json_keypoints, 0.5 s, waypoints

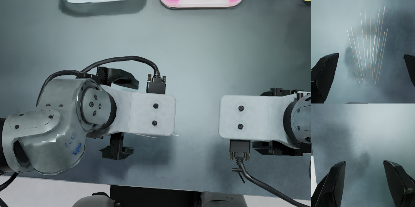R 185 -138 82, 1 25 -97, 100 -5 -1, 45. L 190 33 41, -2 -34 -94, -100 5 0, 81. Camera 150 6 717, 9 -1 -100, 3 -100 1
{"right": {"points": [184.3, -167.2, 197.9, 152.5, -136.2, 81.8, 217.4, -139.3, 81.4]}, "left": {"points": [192.7, 74.0, 153.7, 139.4, 35.4, 41.3, 240.5, 29.9, 40.9]}}

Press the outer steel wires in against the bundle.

{"right": {"points": [184.3, -167.1, 198.0, 152.5, -136.3, 81.8, 217.6, -139.3, 81.4]}, "left": {"points": [195.7, 74.6, 153.3, 141.8, 32.1, 42.5, 243.5, 28.4, 41.2]}}
